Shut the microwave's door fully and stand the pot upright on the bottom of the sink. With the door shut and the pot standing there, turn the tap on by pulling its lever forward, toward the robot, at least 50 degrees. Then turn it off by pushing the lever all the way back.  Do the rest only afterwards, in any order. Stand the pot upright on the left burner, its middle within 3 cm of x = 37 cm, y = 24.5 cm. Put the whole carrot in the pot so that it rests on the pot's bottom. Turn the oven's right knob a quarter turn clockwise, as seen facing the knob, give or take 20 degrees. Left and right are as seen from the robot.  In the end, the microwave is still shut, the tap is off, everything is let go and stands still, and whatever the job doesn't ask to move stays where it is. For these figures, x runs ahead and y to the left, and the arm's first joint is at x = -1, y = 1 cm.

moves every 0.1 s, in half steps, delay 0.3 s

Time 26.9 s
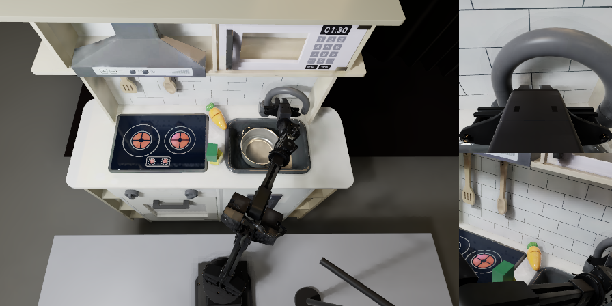C566 R538670367504533594400498505008

R501494512
R500494509
R501494507
R501494507
R500492509
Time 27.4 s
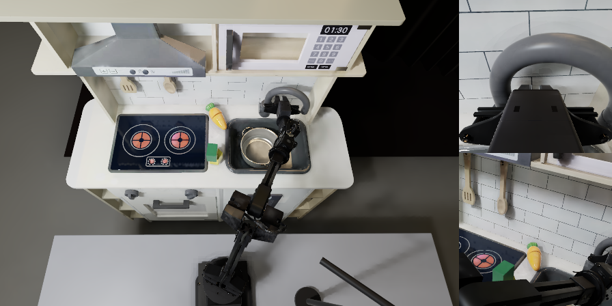C566 R538670368505533594400498505008

R500492509
R501494507
R499486506503502499514
R501478503503502499510
R504478473503500499505
R506478448
R510488445488498501512
R514500456475494502512
R516510459470492499506
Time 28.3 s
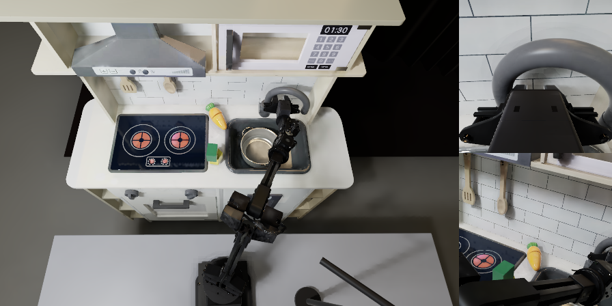C566 R537669367504533594400498505018

R518512460471492502500
R518510460470492504500
R519510463471492502500
R518510464471492500500
R517510464471492502500
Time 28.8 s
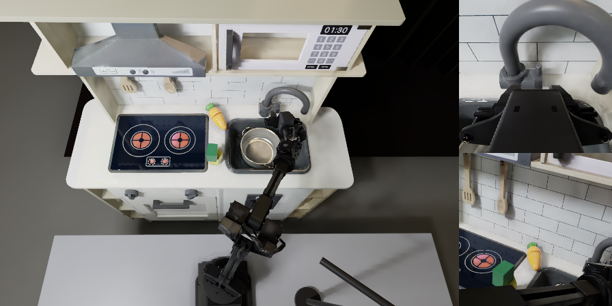C566 R537674356495556582400496496029

R516512465468492503500
R513516466468492503500
R511510481482498501500
R512512483484500501500
R509512480479496502500
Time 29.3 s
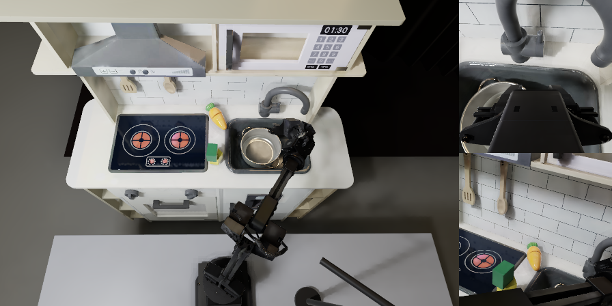C566 R538677347486576563401492487029

R509512480481496502500
R510508487488500501500
R509506489490500502500
R508506486486498502500
R509508484486500502500
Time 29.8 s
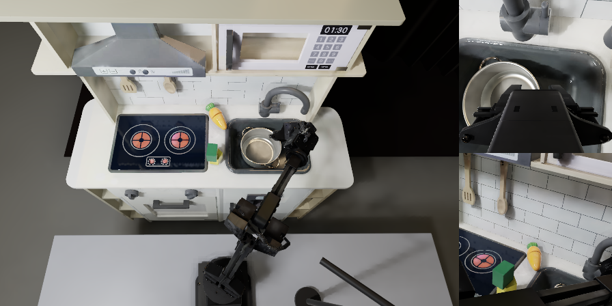C566 R538680344482585549402489483029

R509510484487500500500
R509506484487500500500
R509502491493500501500
R508500497
R508498497
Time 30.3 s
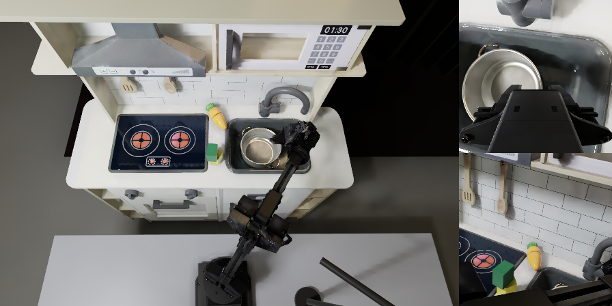C566 R538683341479590538403485482029

R509498495
R508498497
R509498495
R505496498
R503498497
hold
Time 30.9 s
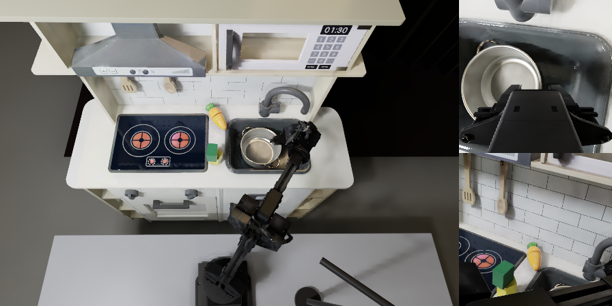C566 R539683340479591537403485482029

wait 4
R492518507
R486536516
R482546520
R481552518
R479546517
R478538514
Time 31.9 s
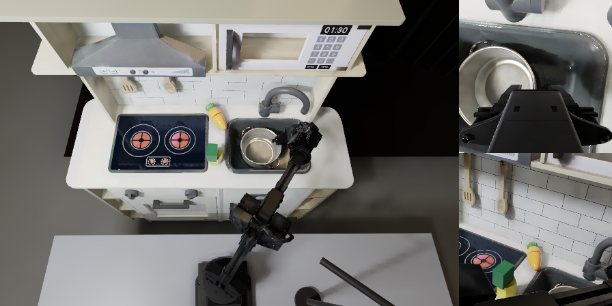C566 R541685341481591538402486484029

R484524510499498502471
R486510507499498502471
R489504506500498500485
R489504506500498500494
R489504506500496500494
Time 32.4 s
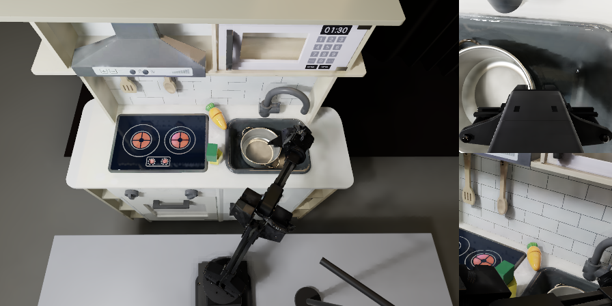C566 R539693343481591537402485485011

R489504506502498501494
R492486503
R493462506
R498438504
R504424500
R503404499
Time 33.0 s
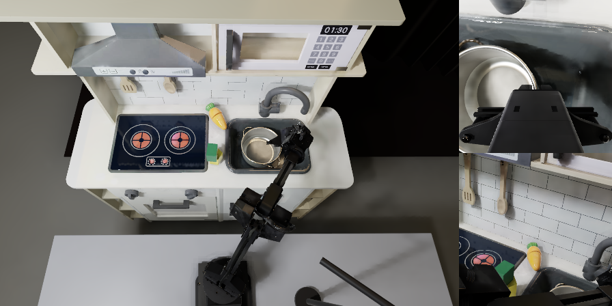C566 R538693343480591536402484484007

R502392496
R490388498
R480390500
R471392500
R467392500
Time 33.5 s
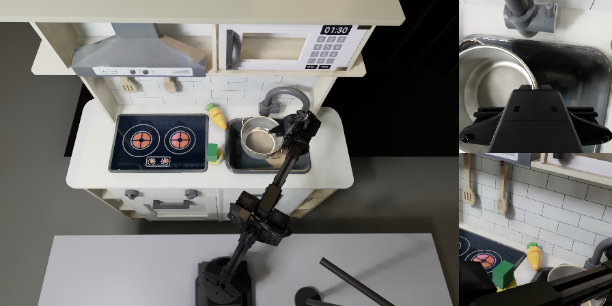C566 R537675343477591534403482484007

R478434499
R492474499
R500492496
R502494496
R502494496
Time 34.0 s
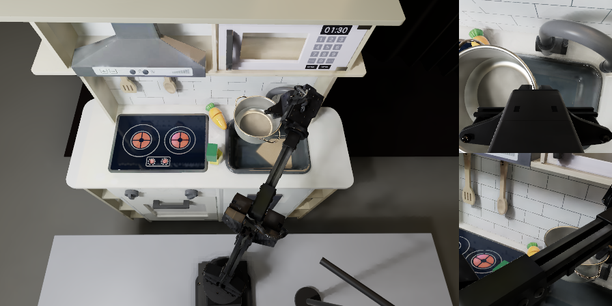C566 R531655344478591536403483483007

R502494496
R502494496
R501496498
R501496498
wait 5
R472500498500498500494
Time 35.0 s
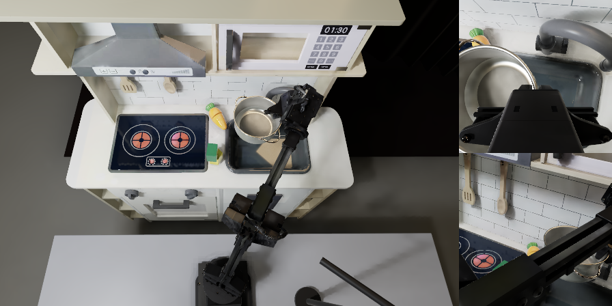C566 R531654344478591536403483483007

R444498498
R424496498501494498494
R418500502501492498494
R422500502502494501494
R423500500502494501494
R423502500503494499494
R423502500503494499494
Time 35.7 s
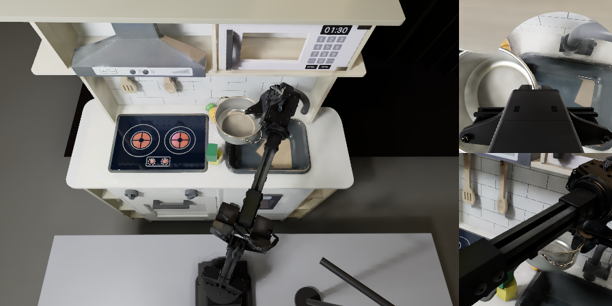C566 R518653343478591535403484482007

R422502497500494500494
R424500494502494501494
R424502498503492499494
R421502504503492499494
R421502504502494501494
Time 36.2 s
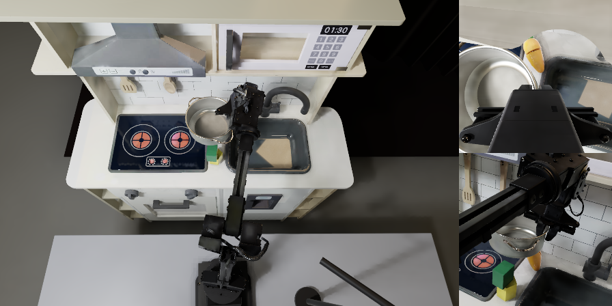C566 R500653342477591534403483480007

R420504501500494500494
R424510503501494498494
R423516505503494499494
R428530509
R432540513
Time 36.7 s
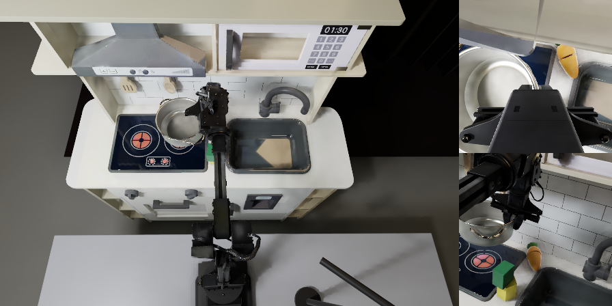C566 R482653342477592533404484477007

R436550515
R437554513
R435554512
R435552512
R440554512
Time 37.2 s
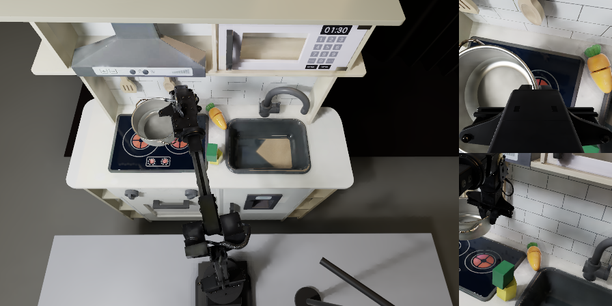C566 R467657344477590536404485476007

R447552511
R462542507
R474538504
R479538502
R485534500
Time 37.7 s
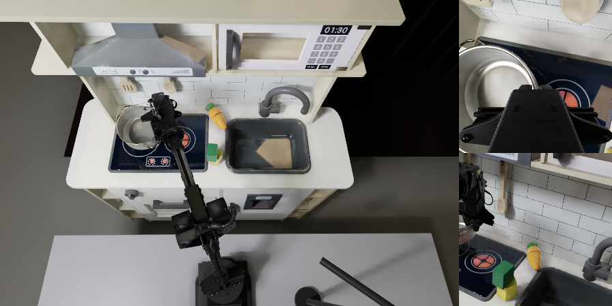C566 R454668347477591534404485476007

R486532498
R489524499
R493522501
R494524499
R494526499
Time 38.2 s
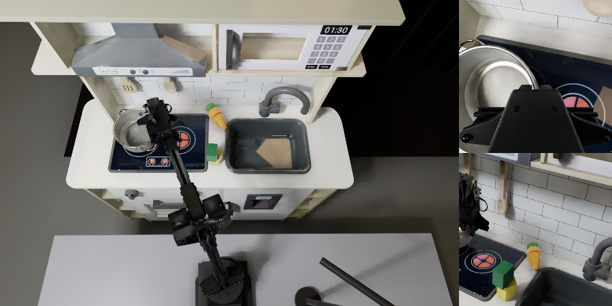C566 R451672347477591535404485476007

R494526499
R494522499
R494518499498498499518
R494514499498498499518
R494512499500498500514
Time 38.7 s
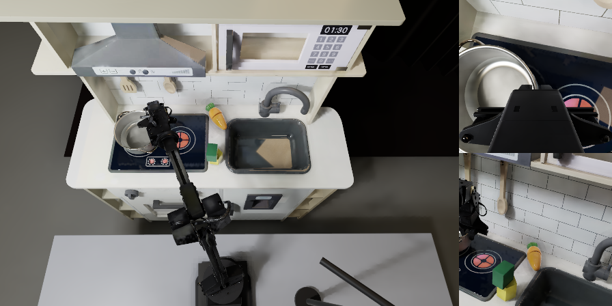C566 R450676347477591535404485476007

R495514498
R495512498
R495514498
R496510498
R498508499
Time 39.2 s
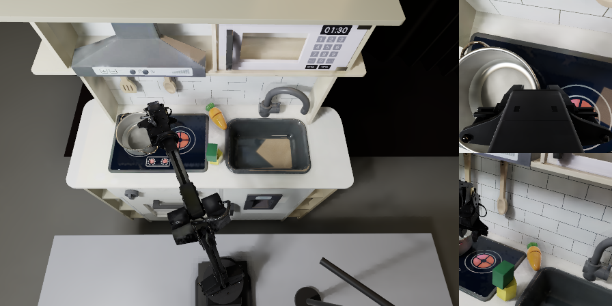C566 R450676347476591535404485476024

R500506500
hold
hold
hold
hold
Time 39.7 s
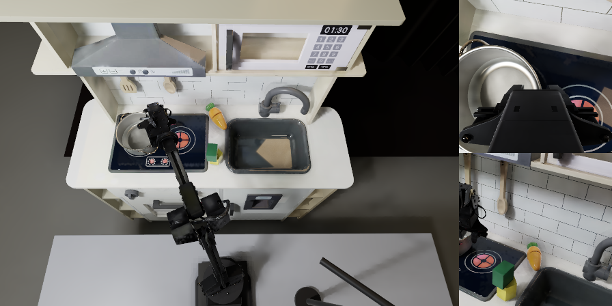C566 R450677347476591535404485476024

R513464491
R525428483500498500500
R544434491501494498527
R556446503504492495527
R570472514502494495515
R577486520502490495500
R577494520502490495500
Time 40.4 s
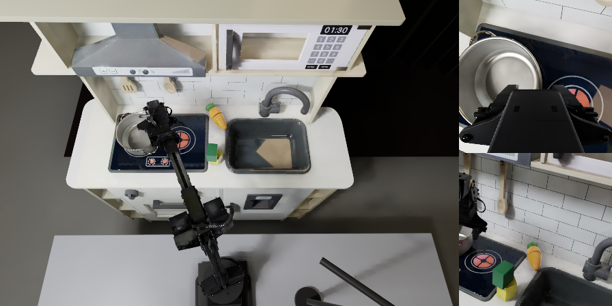C566 R453671344477592532405487471043

R577494520503492493500
R576496517501490492500
R576496517501490494500
R577498520501492494500
R577498520501492494500
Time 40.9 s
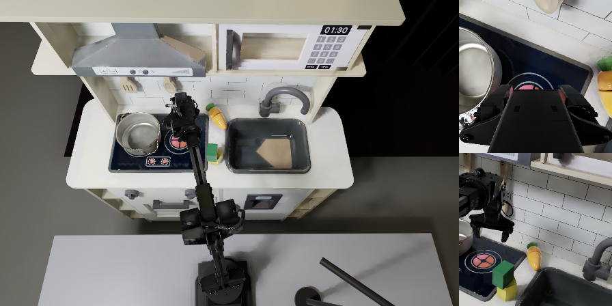C566 R468670348480593531409494458051

R550500512
R543504513
R543506517500498500500
R545508516
R535504509
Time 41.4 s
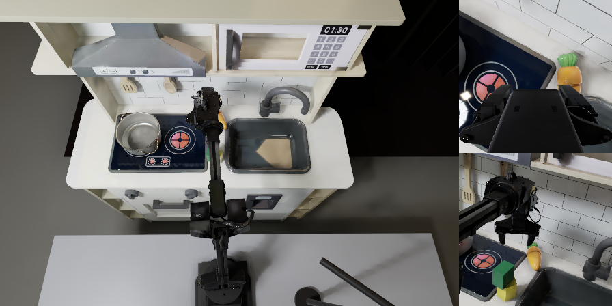C566 R482670352482593531413499451051

R527502508
R524500509
R526502510
R527502508
R525502507
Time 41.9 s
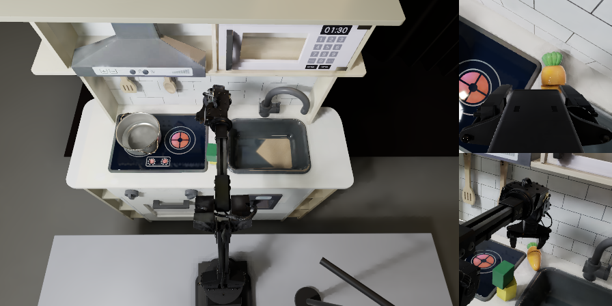C566 R488672355481593531414500449051

R523502506
R522502505
R522500505
R516496503
R513494501
